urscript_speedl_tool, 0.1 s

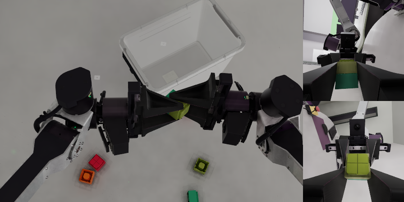R 43 615 267, -100 -6 4, 7 -98 18, 31. L 45 611 244, 100 7 5, -6 98 -18, 32. Camera 946, 0 92 40, 100 0 0

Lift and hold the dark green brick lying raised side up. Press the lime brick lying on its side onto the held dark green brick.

speedl(in_tool([0.000, 0.000, 0.000, 0.00, 0.00, 0.00]), a=5) # right
rq_move(255) # right
speedl(in_tool([-0.001, 0.006, -0.006, 0.00, 0.00, 0.00]), a=5) # left
rq_move(129) # left
